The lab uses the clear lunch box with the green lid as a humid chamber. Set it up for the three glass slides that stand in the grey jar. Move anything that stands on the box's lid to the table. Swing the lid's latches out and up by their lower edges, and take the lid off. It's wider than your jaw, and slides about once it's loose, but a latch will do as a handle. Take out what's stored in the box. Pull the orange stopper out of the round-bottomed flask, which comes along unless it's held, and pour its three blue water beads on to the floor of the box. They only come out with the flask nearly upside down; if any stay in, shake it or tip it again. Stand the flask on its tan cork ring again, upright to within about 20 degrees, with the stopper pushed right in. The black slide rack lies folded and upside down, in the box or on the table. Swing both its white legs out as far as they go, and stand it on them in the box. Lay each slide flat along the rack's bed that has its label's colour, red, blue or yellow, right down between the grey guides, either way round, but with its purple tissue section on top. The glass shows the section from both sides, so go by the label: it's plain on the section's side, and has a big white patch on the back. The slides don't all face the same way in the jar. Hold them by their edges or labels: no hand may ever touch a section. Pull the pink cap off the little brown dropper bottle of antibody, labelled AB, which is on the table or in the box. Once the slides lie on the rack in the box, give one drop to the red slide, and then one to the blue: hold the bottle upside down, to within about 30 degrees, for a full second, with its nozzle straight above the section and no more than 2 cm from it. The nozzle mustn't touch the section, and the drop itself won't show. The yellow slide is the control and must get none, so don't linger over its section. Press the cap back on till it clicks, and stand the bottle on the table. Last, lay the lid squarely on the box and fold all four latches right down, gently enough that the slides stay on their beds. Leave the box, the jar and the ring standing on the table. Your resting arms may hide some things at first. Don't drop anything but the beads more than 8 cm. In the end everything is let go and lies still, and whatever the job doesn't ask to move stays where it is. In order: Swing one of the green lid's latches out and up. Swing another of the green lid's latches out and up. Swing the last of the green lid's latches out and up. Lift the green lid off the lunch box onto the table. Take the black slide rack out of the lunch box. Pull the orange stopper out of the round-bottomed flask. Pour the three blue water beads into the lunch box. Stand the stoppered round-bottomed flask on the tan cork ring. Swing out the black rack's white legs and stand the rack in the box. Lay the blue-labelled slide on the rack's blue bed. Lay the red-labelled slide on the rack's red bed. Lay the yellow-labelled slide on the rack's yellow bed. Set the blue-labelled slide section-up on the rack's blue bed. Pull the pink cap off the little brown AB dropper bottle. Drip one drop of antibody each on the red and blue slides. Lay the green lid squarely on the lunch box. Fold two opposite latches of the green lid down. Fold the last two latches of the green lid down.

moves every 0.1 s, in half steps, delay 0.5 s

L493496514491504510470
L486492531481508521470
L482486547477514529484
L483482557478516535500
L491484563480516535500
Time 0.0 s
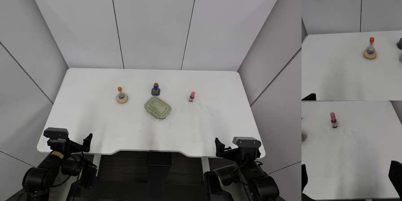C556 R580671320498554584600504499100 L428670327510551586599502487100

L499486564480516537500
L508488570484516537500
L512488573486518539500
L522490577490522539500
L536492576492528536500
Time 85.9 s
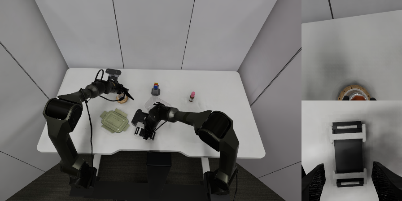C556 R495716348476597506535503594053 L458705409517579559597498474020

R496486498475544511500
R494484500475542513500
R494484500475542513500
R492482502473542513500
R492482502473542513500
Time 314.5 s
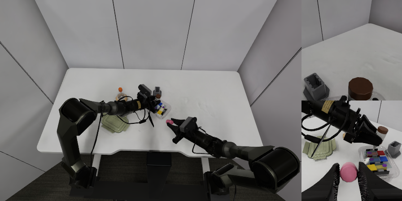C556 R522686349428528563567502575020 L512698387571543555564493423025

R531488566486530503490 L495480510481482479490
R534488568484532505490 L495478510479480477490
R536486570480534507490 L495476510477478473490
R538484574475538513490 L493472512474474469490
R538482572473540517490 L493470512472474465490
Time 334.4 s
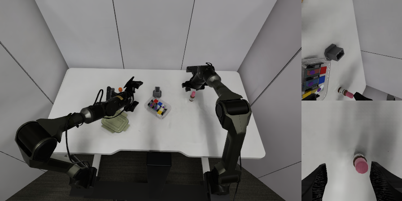C556 R556703408491595531599505514051 L487677383549551571522414546099

R420474508528484507500 L472542493502518534500
R422474508526484507500 L472540493500518532500
R420474502526484507500 L472540493500518532500
R420474498526484507500 L472542491500520532500
R420474494524484509500 L472542491500520530500
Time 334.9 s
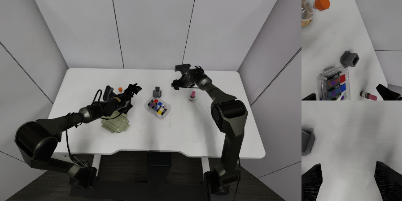C556 R540700411484588545596504527063 L482684382546559566545420540099

R417478488524482509500 L469542490498520530500
R417482482522482509500 L469542488498520530500
R415486478522480509500 L469542488495518528500
R418494472520480509500 L469542486495520528500
R420502468518480509500 L467542486495522528500
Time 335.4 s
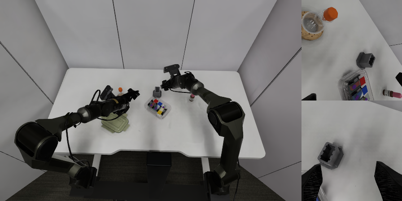C556 R523695412474578557592503538063 L477690380541567562565431532099

R422506462516482509500 L467542484496522530500
R428514458514482507500 L467540484495522528500
R432526453510482505500 L467540482493520526500
R435532451508482504500 L465540482493524528500
R441542447506484504500 L465538480493524526500
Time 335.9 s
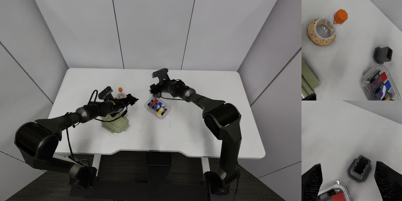C556 R506694407461567563586502551063 L471696377536574556580444522099

R445550445506484502500 L465538480493524526500
R449552443504484502500 L465538478491524526500
R466536462502488502500 L475528485493516518500
R470534459502488502500 L473528483493516518500
R467538452502486502500 L471530481493520520500
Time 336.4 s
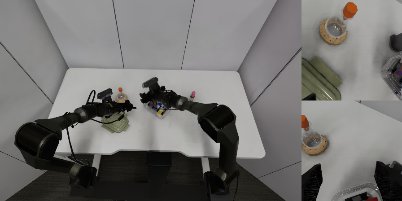C556 R492697397450560562579502562063 L465702373531581550591459510099

R463548440504484502500 L465534476491524524500
R472538453502488500500 L473528481493518518500
R473534451502488502500 L473528481491518516500
R473536445502486502500 L469528478491520518500
R471542435502484502500 L465530474489524521500
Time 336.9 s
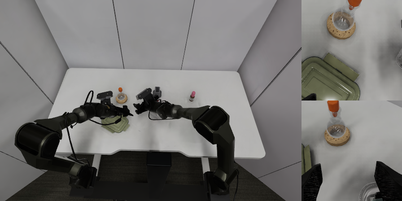C556 R483704386443557558572502569063 L460707369526586543596472498099

R477534451502488502500 L475526479491516516500
R481532447502488502500 L473524477491518516500
R481534441502486502500 L469526476489520517500
R483538437502484502500 L467528472487522519500
R485530449502488502500 L473524477489518515500
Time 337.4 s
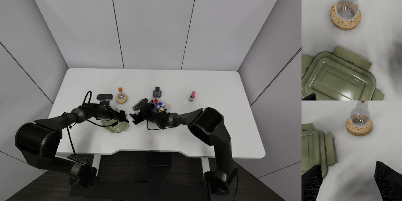C556 R478711375437556554565502576063 L455711365522590537597483485099

R488524457500490502500 L471524475489520515500
R490520462500490502500 L469524472487522517500
R492522464500492500500 L468524470487522517500
R494520468500492500500 L473522473489518515500
R495516480 L477520477489516511500
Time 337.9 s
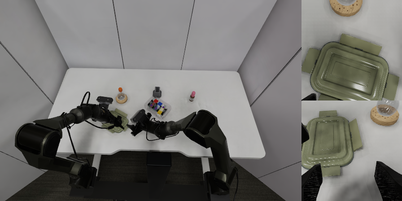C556 R474717363431554548558502582063 L450714361517594530596492472099

R498512492 L479516481490514509500
R500510496 L481516481490512509500
R500508496 L481516481490512509500
R500508496 L481516481490510509500
R500508496 L479516481490510509500
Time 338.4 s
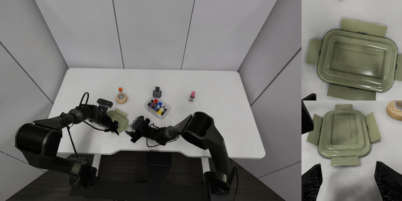C556 R472720356428553544553502585063 L445716357512596523592498460099

R500508498 L485514485490508507500
R500506498 L489512489492504504500
L491510490494502504500
L492508492
L494508494
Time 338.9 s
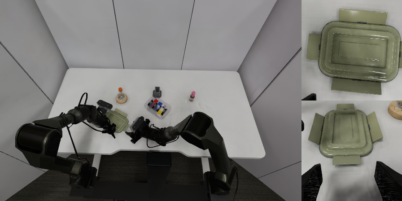C556 R472720355427553544553502585063 L442718354510598519588500453099

L494508492
L496508494
L496506496
L498504498
hold
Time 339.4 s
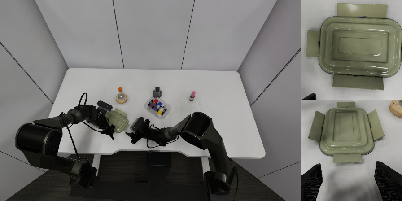C556 R472721355427553543552502585063 L441718353509598517587501450099

hold
hold
R486506507 L502514502
R475510511 L502528506500498498500
R469510514 L504532508
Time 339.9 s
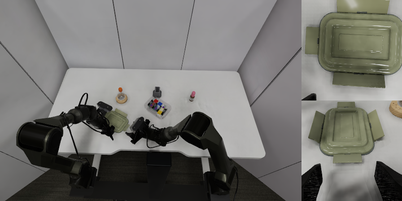C556 R472721355427553543552502585063 L440719352508598516586501450099

R471506516 L505528514
R477506515 L507522514
R481506513 L507518512
R485504511 L507512510
R487504511 L507512510
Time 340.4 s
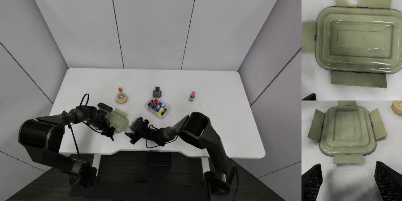C556 R470723355427553543552502585063 L440722352507599514587501450099

R487506513 L507514510
R485506515 L507516510
R489502511 L507510510
R492500508 L505502510
R496498508 L504498508
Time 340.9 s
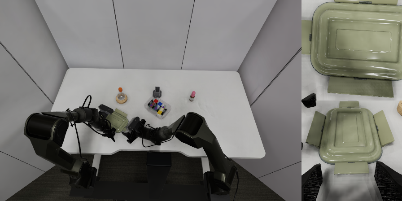C556 R466725357427553543551502586063 L440727352507599514587500451099

R496496506 L504498508
R496496506 L504498508
R496496506 L504498508
R498496506 L504498506
R498498504 L502498504
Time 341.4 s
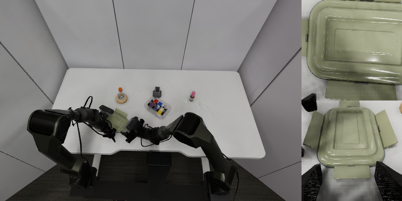C556 R464726358427553543551502586063 L440729353507599514587500451099

R500498502500500500473 L500500502500500500474
R500498502500500500473 L500500502500500500474
R500500502500500500486 L500500502500500500486
R500500500500500500491 L500500502500500500492
R500500500500500500491 L500500502500500500492
R500500500500500500491 L500500502500500500492
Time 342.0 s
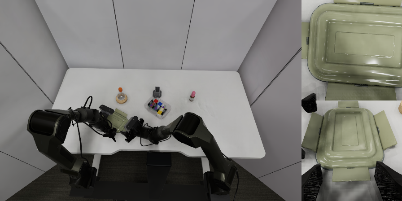C556 R464726359427553543552502585057 L441729354508599515587500451093

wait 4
R500476500 L500476500
R500454500 L500452500
R500434498 L500432502
R500422500 L500420502
R508422502 L506420504
R514424501 L514420503
R540444508500502502490 L541442512502502500490
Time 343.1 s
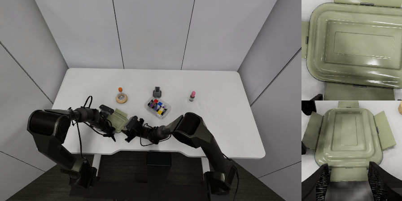C556 R464725359428554543552502585046 L441728354508599515587500451083

R563466515 L565462519
R553482511 L553478515
R557490513502502502490 L559488517502502500490
R565496515 L567492519
R555496511 L555492517
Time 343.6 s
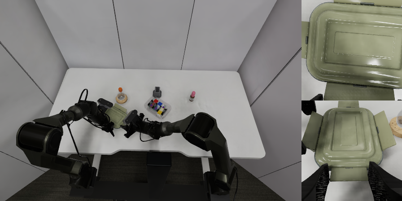C556 R466711359428555543553502585046 L442714354508599514587500450083

R559494513504502504490 L559492519502502500490
R567494515 L569492520
R555496511 L557492517
R559494513502502502490 L559490519502502500490
R567494515 L567490521
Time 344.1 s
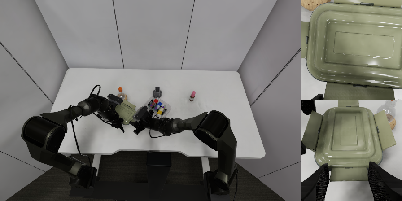C556 R478709363429555545555503583046 L455712358509599514586500448083

R555494511 L555490515
R559496511500502504490 L561492517502502500490
R567496513 L567490519
R555494509 L555490515
R557494509500502502490 L559490515502502500490
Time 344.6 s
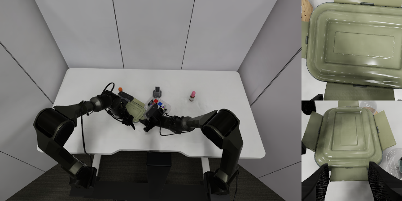C556 R491709366430554547557502582046 L467712362509599514584500446083

R567494511 L567490519
R555494509 L555490515
R557494509502502504490 L559490515502502500490
R559494509 L559490517
R552494507 L555488515
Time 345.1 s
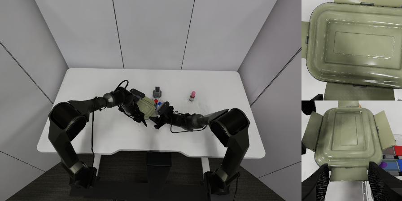C556 R504709369432555548559502581046 L480712366509599514583500445083

R544496506500500504490 L547492512502500500490
R538500502 L539496510
R534502502500500504490 L537498510502502500490
R524502499 L526498507
R510508495 L512504501
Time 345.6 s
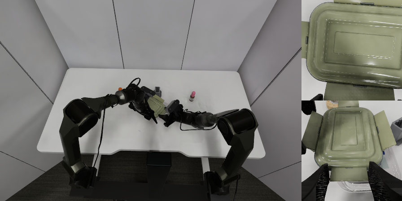C556 R516709373433555550561501579046 L493712370510599514582500442083

R502512494 L504508500
R498514492 L500512498
R498516494 L500512500
R498510494 L500508500
R498510494 L500510500
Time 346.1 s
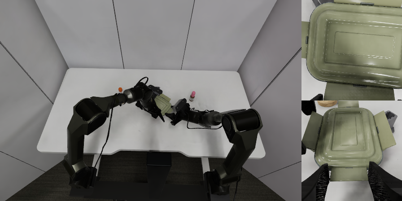C556 R524709375434555551562501579046 L500713373511598514581499441083

R498512494 L500510500
R498508494 L500506502
R498502494
R498500494
R498500494
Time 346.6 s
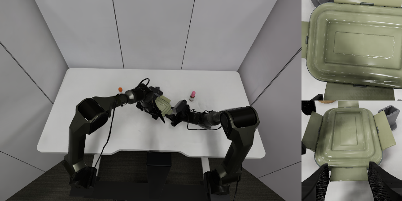C556 R524712375433555551561502579046 L501715372510599513581499442083

R498500494
R498500494
R498500494
R498500494
R498500494
R498498496
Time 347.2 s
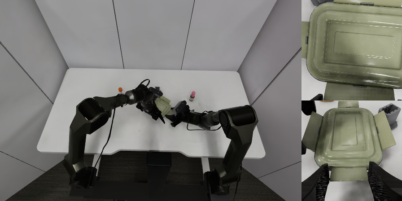C556 R524714375433554551561502579046 L501717372510599513581500442083

R498500496
hold
R498500498500500500514 L500498500500500500515
R498500500500500500514 L498500502500500500515
R500500500500500500510 L498500502500500500510
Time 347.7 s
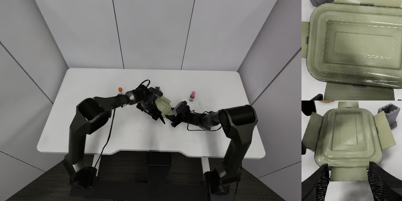C556 R525714375433553551562502579046 L501717372510598514581500442083

L498500500
R504502502
R502502502
R502502502
R504502502
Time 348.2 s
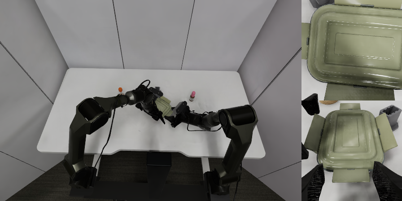C556 R524713374432552551561503579058 L501717373510598515581500441096

hold
hold
hold
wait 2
R520484491502502498500 L498474494502500500500
R539472482 L493450490
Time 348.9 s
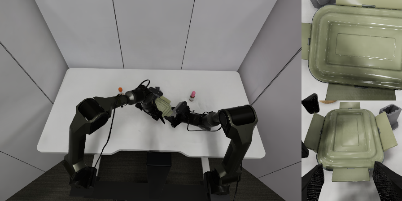C556 R524714374432553551561503579059 L501717373510598515581500442096

R558474503505514490500 L498456492516498493500
R568484529507522484500 L502472496527498485500
R552494531505520486500 L508490500525498485500
R554496543505524484500 L514498501523502483500
R559492555507528482500 L518498497523504479500
R555490553509524484500 L518496495519504481500
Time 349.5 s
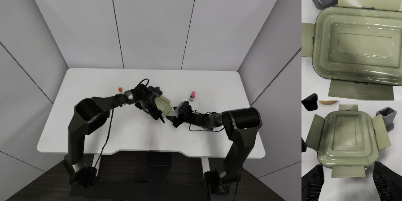C556 R527710373433553552562500579059 L500713372510598515581500442096

R563490553507528482500 L516494499513502485500
R571488552505530480500 L514490501508500492500
R560488545503526482500 L512490501506500496500
R568488541499530482460 L510490499504502496460
R576488540497534480460 L510492499504502496460
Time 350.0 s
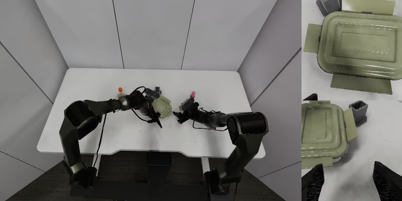C556 R538709380448558562571490569059 L499713371519594529582502442096

R560490531497528486460 L508494502504502496460
R561492525489528489475 L504496500502502498460
R567494521483532489490 L502498500500500500460
R563500515474532491500 L500500500500500500467
R552508507466530494500 L500500500500500500483
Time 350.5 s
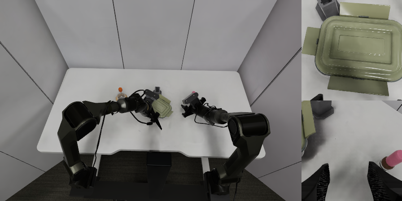C556 R550708388468563571580478556035 L500712371522592532582501442073

R526516501460524506500
R506524496459516512500
R478528493457506522500
R460528494459502528500
R444520499464494532500
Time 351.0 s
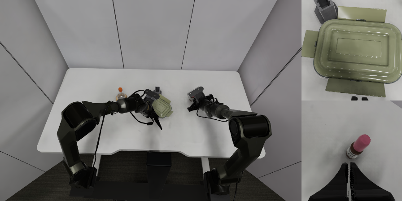C556 R562708393489573568588475541000 L501712371524591533581500442001

R434516501468490536500
R426508506472486537500
R422502508476484539500
R421492512480482541500
R421484512484480543500
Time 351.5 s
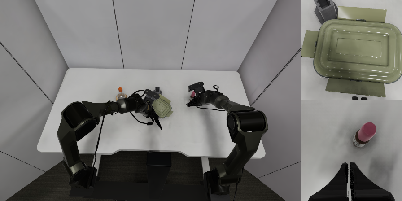C556 R560711392485588546592496539000 L501712371524591533581500442000

R423474514490480545500
R425468516492480546500
R449476513496486532500
R455480512499488528500
R457484512501490524500
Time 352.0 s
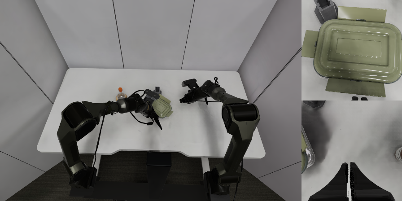C556 R545712394459587528585526546000 L501712371524591533581500442000

R455486514501490524500
R461488512501490522500
R466496508501492516500
R472504505501494510500
R474506505500496506500
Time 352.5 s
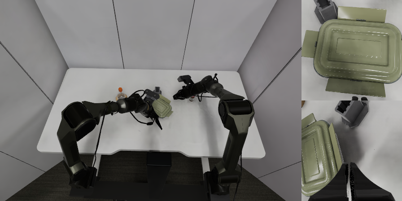C556 R532707396437575519571546553000 L501712371524591533581500442000

R476508505
R478508505
R478508507500500506500
R480508509
R486504509
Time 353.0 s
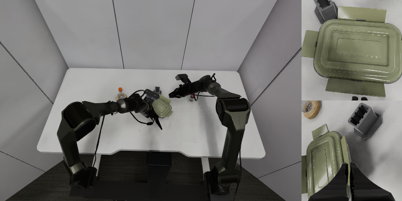C556 R526707398429568516564553556000 L501712371524591533581500442000

R492502508
R494500508
R496500508
R496500508
R496500506
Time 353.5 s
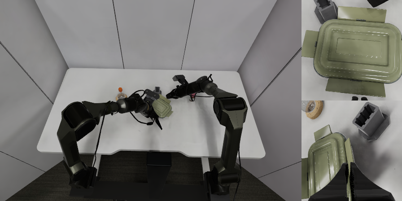C556 R523708398427567515562555556000 L501712371524591533581500442000

R496500506
hold
hold
hold
hold
R502516498 L500516500
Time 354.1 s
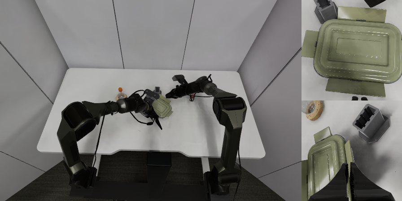C556 R522708399427567516562555556000 L501712371524591533581500442000

R504530496 L500530500500504500500
R506540496500502500500 L502542500
R506542492 L500546500500506502500
R506534492 L498540500
R503530490 L498534502
R501528488 L500530504
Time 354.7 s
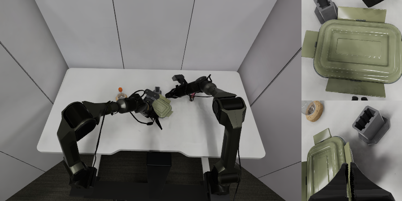C556 R522709399427566516562554557000 L501712371524591533581500441000

R499522488 L500526504
R497518484 L502522506
R495514480 L504518508
R493512478 L509514512
R489508479 L511508515
